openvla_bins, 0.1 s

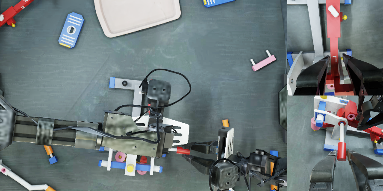R 106 138 780, -88 -12 46, 4 -98 -18, 15. L 20 82 783, 1 -4 100, 100 9 -1, 22. Camera 871, 2 -3 -100

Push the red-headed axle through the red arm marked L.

128 128 128 128 128 128 0 128 128 128 128 128 128 123
